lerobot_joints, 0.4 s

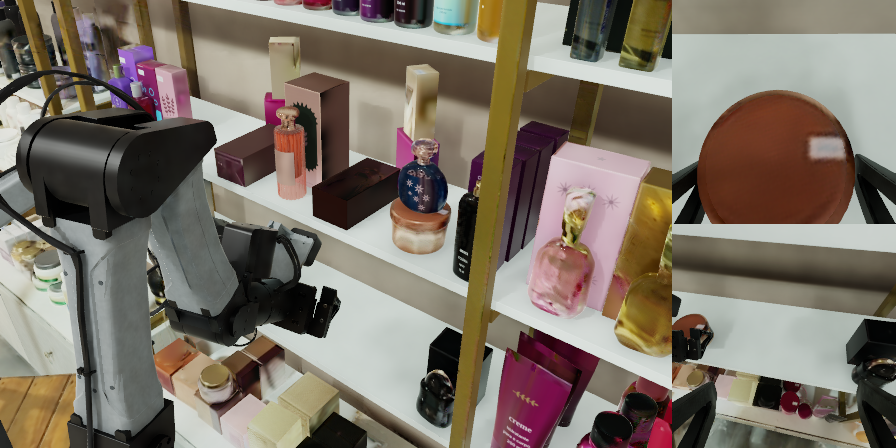R joints 18 100 21 48 6 4, 366 -147 -62, 84 17 -51, 20 -98 0, 97. L joints -18 158 74 43 -14 -13, 514 126 -265, 77 1 -64, 2 -100 0, 97. Camera -127 -621 487, 65 54 -53, 64 -77 -1
{"right_j1.pos": 18.2, "right_j2.pos": 100.2, "right_j3.pos": 21.4, "right_j4.pos": 47.8, "right_j5.pos": 5.9, "right_j6.pos": 3.5, "right_grip.pos": 98, "left_j1.pos": -18.3, "left_j2.pos": 158.0, "left_j3.pos": 73.9, "left_j4.pos": 42.7, "left_j5.pos": -14.4, "left_j6.pos": -12.6, "left_grip.pos": 99}

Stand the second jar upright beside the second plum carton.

{"right_j1.pos": 18.2, "right_j2.pos": 100.2, "right_j3.pos": 21.4, "right_j4.pos": 47.8, "right_j5.pos": 5.9, "right_j6.pos": 3.5, "right_grip.pos": 100, "left_j1.pos": -17.1, "left_j2.pos": 159.5, "left_j3.pos": 78.2, "left_j4.pos": 39.8, "left_j5.pos": -12.9, "left_j6.pos": -11.0, "left_grip.pos": 100}
